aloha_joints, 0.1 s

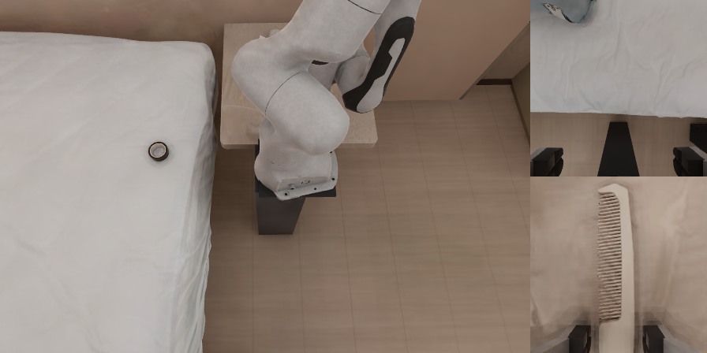R joints -141 34 9 -155 -148 171 60, -88 -510 16, 0 0 -100, 0 -100 0, 37. L joints 0 -39 1 -160 0 119 44, 320 331 361, -2 0 -100, 3 -100 0, 78. Camera 47 38 936, -1 -36 -93, -100 1 0
[0.006, -0.684, 0.014, -2.784, 0.007, 2.076, 0.770, 1.00, -2.457, 0.594, 0.158, -2.697, -2.579, 2.976, 1.053, 0.47]

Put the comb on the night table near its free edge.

[0.006, -0.684, 0.014, -2.784, 0.007, 2.076, 0.770, 1.00, -2.345, 0.420, 0.087, -2.782, -2.457, 3.078, 0.992, 0.98]
